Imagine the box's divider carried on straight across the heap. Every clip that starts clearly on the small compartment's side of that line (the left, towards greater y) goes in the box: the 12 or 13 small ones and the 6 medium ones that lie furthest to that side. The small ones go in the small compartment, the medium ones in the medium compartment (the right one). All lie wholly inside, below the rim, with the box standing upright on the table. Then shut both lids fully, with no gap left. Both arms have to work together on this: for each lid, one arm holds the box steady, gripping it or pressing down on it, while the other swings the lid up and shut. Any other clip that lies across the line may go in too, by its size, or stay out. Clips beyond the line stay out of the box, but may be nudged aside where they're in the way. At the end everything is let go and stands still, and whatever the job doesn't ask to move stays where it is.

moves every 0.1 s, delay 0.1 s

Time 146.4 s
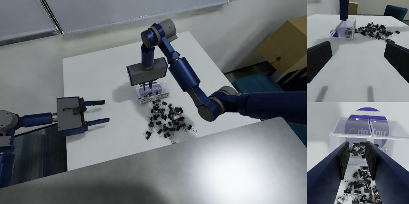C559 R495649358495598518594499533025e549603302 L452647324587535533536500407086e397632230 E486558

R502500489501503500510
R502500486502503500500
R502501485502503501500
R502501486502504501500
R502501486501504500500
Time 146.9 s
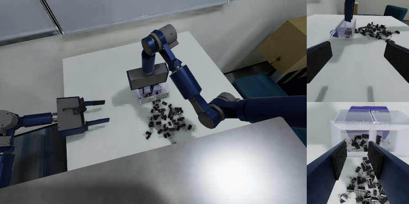C559 R496649351495598520596500528034e550607298 L452647324587535533536500407086e397632230 E486558

R502501486501503500500
R501500488502503500500
R502501488502503500500
R502501487502503501500
R502501486501504501500
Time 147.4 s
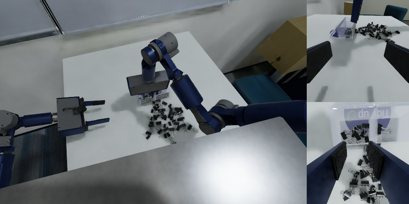C559 R497650345495597524598499522034e551611293 L452647324587535533536500407086e397632230 E486558

R502500486501503500500
R502501487502503500500
R502503487502503500500
R501504487502503500500
R501505487502504500500
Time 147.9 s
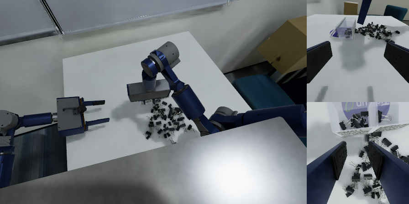C559 R498651338497596527599499515034e552615288 L452647324587535533536500407086e397632230 E486558

R502506487501504500500
R502506487501503500500
R502506488502503501500
R502506487502504501500
R502506487502504500500
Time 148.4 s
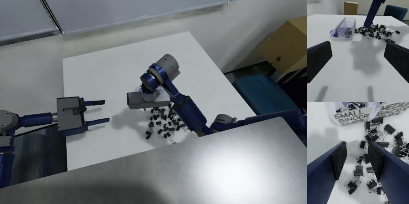C559 R499653331498595530600500508034e553619282 L452647324587535533536500407086e397632230 E486558

R502504489502503500500
R502504489501503500500
R502505489501503500500
R502505490502503500500
R501504490
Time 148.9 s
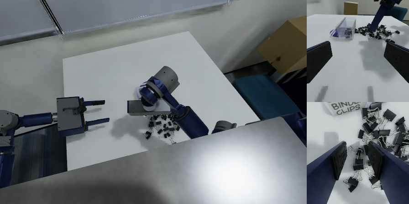C559 R500656325500594533600500502034e555622277 L452647324587535533536500407086e397632230 E486558

R501504491501502500500
R501504492501503500500
R501503493
R501502494501501500500
R501502495501502500500
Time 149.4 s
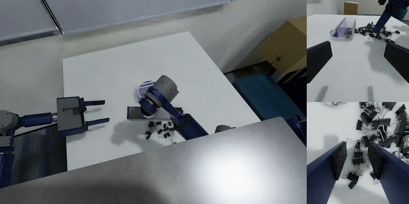C559 R501658321501594535600499498034e556623274 L452647324587535533536500407086e397632230 E486558

R501502495
R501502495501501500500
R500502495
R500502496500501500500
R501502496500502500500
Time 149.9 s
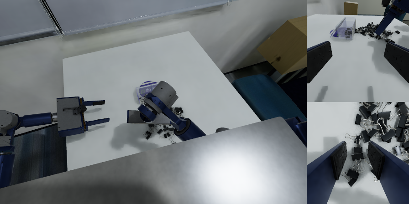C559 R501659318502593536600500496034e557624271 L452647324587535533536500407086e397632230 E486558

R501501497
R501501497
R500501496501501500500
R500502496
R501502496501501500500
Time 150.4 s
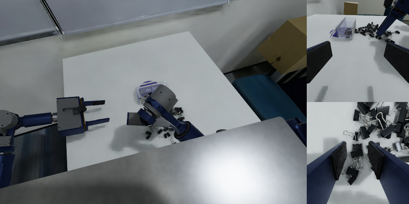C559 R501660316503593537600500494034e557625270 L452647324587535533536500407086e397632230 E486558

R501501496
R501502496500501499500
R500501497
hold
hold
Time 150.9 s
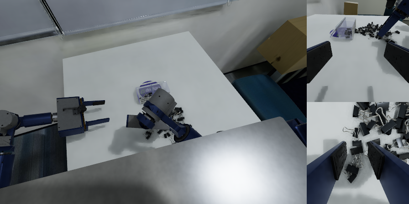C559 R501661315503593538600499493034e557625269 L452647324587535533536500407086e397632230 E486558

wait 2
R500502501
R500504501
R500504500
R500504500
R500502501
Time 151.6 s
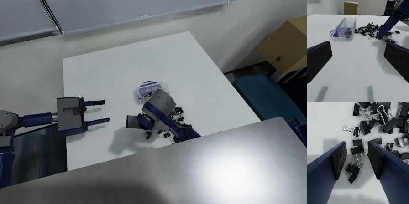C559 R501662315503593538600500492034e557625268 L452647324587535533536500407086e397632230 E486558

R500502500
R500503500
R500504500
R500504500
R500504500
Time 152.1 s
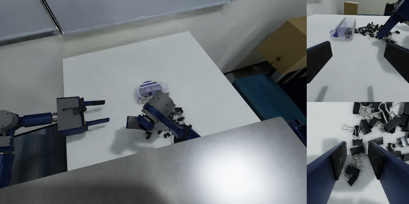C559 R501663315503593538600499492034e558626268 L452647324587535533536500407086e397632230 E486558

R500504500
R500505500
R500504500
R500502500
hold
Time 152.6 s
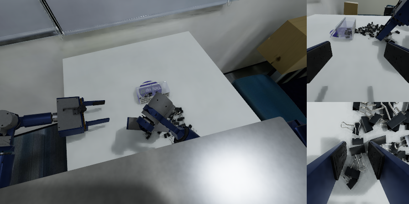C559 R501665315503593538600499493034e558626268 L452647324587535533536500407086e397632230 E486558

hold
hold
R500500500501500500480
R500500500501500500480
R500500500500500500489
R500500500500500500489
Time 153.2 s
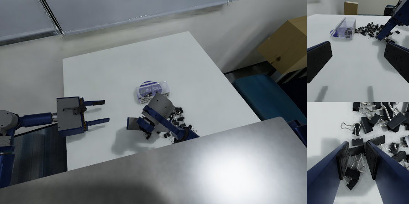C559 R501665315503592538600500492026e558626268 L452647324587535533536500407086e397632230 E486558

R500500500500500500489
R500493500
R501486501
R503477509
R503470518
R504466523
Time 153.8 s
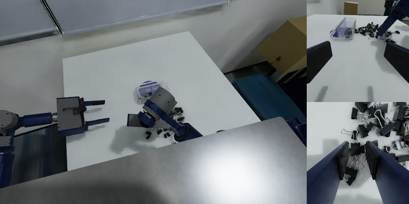C559 R502659317504592538600499492026e557625270 L452647324587535533536500407086e397632230 E486558

R505464525
R503478515
R500494504
hold
hold
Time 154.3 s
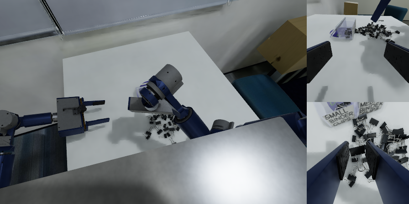C559 R504648325504592538600500492026e553621278 L452647324587535533536500407086e397632230 E486558

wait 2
R502499506500498500490
R503499512501497500490
R504500514501497500490
R504500514501496500490
R504500514501497500490
R504500514501497500490
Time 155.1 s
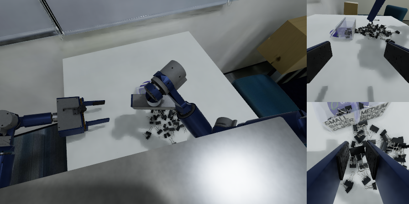C559 R505648330501592539600499498026e556621280 L452647324587535533536500407086e397632230 E486558

R504500514501496500490
R504500512501497500490
R504499512501497500490
R504499514501497500490
R504500515501497500490
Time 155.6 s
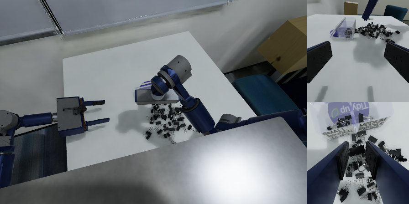C559 R507648337499591541600499504026e559621284 L452647324587535533536500407086e397632230 E486558

R504500514501496500490
R504500514501496500490
R504500514501497500490
R504499514502497500490
R503500512501497500490
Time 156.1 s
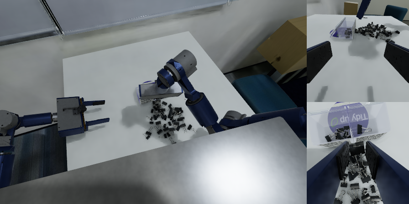C559 R509648344496591542599499511026e562621288 L452647324587535533536500407086e397632230 E486558

R503500512501497500490
R504499513501496501490
R505500514501496501490
R504500514501497500490
R504500514501497500490
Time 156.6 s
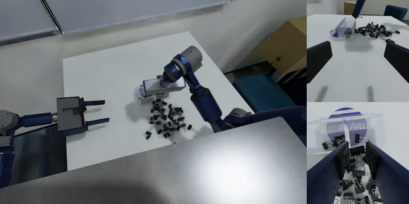C559 R511648351492590544598500517026e566621291 L452647324587535533536500407086e397632230 E486558

R504500514501496500490
R504500514501496500490
R504499512
R504499512501498500490
R503499513501496500490
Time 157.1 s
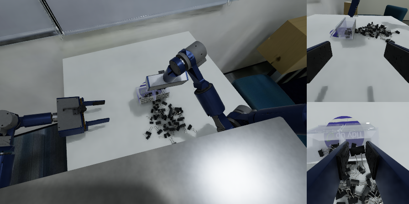C559 R512648358490589545597500523026e570621294 L452647324587535533536500407086e397632230 E486558

R503502513501496500490
R503504512501497501490e505502500
R503509507e504504496
R502513502
R501514501
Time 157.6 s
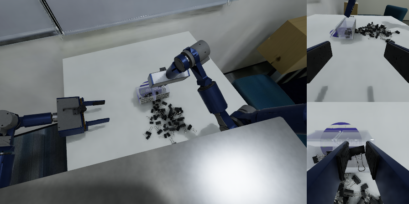C559 R514650364486588546596500528026e572622294 L452647324587535533536500407086e397632230 E486558

R500513500
R500513500
R500514500
R500511500
R500508500
